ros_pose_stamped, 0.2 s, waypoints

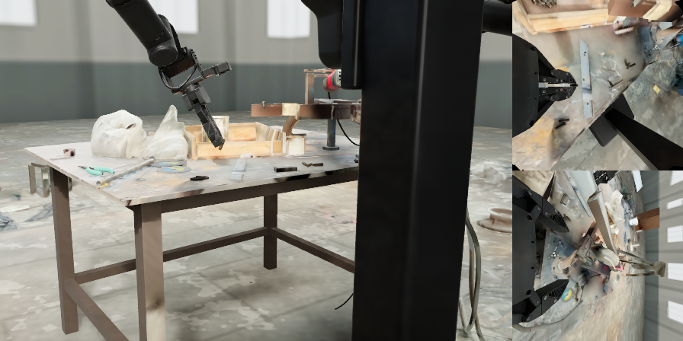R 274 -320 243, 79 24 -56, 30 -95 1, 108. L 351 200 83, -23 -38 -90, -86 50 0, 9. Camera -980 663 277, 90 -39 -19, -40 -92 0
right_pose: {position: {x: 0.2735, y: -0.3195, z: 0.2428}, orientation: {x: -0.872, y: -0.134, z: -0.467, w: 0.069}}
right_gripper: {position: 0.1080}
left_pose: {position: {x: 0.3507, y: 0.1997, z: 0.0827}, orientation: {x: 0.485, y: -0.844, z: 0.113, w: 0.199}}
left_gripper: {position: 0.0087}

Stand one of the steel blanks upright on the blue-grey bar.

left_pose: {position: {x: 0.3714, y: 0.1754, z: 0.0804}, orientation: {x: 0.509, y: -0.817, z: 0.145, w: 0.230}}
left_gripper: {position: 0.0000}
